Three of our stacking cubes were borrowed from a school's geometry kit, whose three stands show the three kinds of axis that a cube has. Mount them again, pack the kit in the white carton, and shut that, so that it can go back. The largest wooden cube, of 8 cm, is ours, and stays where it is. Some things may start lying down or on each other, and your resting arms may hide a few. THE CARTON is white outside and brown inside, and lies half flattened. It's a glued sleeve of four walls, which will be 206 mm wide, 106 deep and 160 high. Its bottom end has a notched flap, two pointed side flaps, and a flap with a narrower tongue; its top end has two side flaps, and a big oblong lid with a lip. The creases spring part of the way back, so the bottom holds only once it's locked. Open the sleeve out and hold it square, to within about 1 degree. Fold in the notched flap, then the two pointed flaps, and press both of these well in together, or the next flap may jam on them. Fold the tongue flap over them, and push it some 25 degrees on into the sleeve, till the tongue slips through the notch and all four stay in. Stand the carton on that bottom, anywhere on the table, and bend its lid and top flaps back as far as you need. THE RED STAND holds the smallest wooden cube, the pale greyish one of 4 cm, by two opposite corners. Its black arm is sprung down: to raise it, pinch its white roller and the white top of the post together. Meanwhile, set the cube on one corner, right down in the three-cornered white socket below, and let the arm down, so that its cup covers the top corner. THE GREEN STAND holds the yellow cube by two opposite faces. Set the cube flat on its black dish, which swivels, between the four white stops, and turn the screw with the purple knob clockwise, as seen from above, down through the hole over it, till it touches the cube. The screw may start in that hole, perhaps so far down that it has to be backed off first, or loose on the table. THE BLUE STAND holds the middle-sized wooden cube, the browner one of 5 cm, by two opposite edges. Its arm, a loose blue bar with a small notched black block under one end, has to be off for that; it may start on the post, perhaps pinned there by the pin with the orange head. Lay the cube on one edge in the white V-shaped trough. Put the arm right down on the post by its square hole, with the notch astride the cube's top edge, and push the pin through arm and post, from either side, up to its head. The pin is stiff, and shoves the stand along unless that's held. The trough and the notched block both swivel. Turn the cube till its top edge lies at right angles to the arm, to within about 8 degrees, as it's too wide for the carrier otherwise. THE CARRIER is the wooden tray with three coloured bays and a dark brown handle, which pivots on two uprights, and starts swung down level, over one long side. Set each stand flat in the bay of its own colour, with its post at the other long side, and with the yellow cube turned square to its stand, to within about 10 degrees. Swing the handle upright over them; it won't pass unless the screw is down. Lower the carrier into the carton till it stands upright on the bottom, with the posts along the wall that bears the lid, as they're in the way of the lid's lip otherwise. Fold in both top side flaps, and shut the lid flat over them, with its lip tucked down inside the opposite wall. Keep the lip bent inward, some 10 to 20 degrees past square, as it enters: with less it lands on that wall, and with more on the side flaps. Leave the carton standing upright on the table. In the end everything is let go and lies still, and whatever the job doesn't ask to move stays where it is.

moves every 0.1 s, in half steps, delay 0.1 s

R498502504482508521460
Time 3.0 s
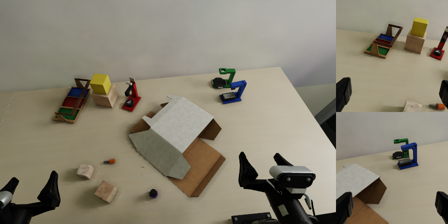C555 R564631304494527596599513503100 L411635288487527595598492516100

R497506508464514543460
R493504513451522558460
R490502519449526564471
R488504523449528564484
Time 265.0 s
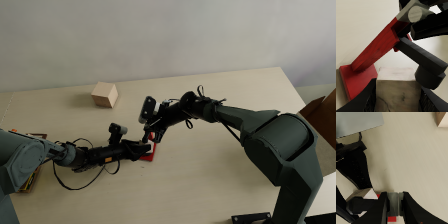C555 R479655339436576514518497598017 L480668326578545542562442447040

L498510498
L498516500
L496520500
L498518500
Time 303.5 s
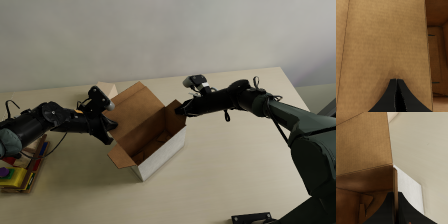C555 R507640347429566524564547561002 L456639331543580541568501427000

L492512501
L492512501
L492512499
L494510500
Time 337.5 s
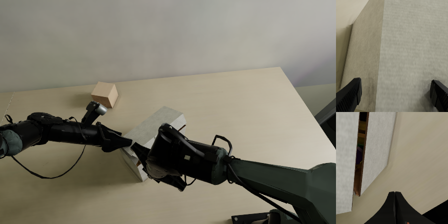C555 R491639293484598515580521444000 L466640319577561518559443442077

L501506482496504498500
L501504488
L500500496
hold
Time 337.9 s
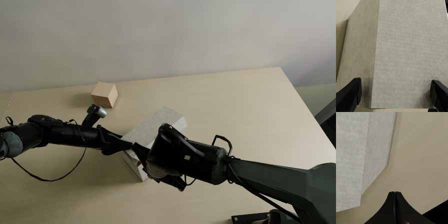C555 R491639293484598515580521444000 L466641316578560516557441442077

hold
hold
R489506513 L498504502
R478510524 L498508502
R471512534504498502500 L498506500
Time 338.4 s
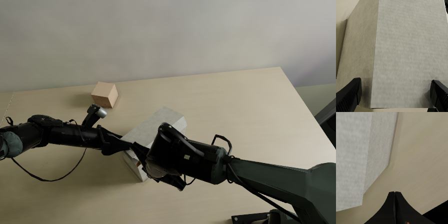C555 R489639294484597515580522444000 L466641316578560516556441442077

R469512538506500504500 L500504498
R465504539515500513500 L502502496
R460498543522500520500 L502500496
R471500534519500516500
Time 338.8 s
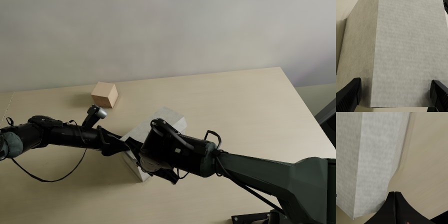C555 R485640298480596519579527445000 L466641316579560516556441442077

R471496536520500520500 L504498496
R465488541524498524500 L504498494
R460484545528500526500 L506498495
R463480541524498522500 L507498493
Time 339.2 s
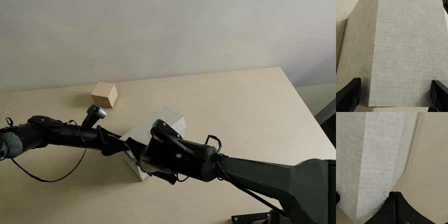C555 R484642300477594524577532446000 L466641316578560516557442442077

R463476539522498524500 L507498491
R461470539522496524500 L507500489
R459468541524496526500 L509500489
R457464541526496528500 L509500489
